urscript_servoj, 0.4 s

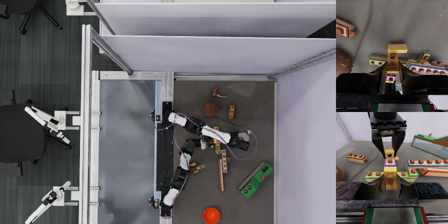R joints 70 138 74 66 64 -3, 326 135 67, 100 9 0, 9 -100 0, 31. L joints -21 124 111 -66 -7 -38, 415 150 86, 21 5 -98, 31 -95 2, 31. Camera 56 289 2009, -3 2 -100, 100 1 -3
servoj([1.2220, 2.4054, 1.2914, 1.1521, 1.1245, -0.0437]) # right
rq_move(166) # right
servoj([-0.3692, 2.1688, 1.9403, -1.1564, -0.1218, -0.6661]) # left
rq_move(166) # left

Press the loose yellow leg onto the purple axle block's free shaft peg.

rq_move(255) # right
servoj([-0.3721, 2.1317, 1.8777, -1.1458, -0.1037, -0.6654]) # left
rq_move(255) # left
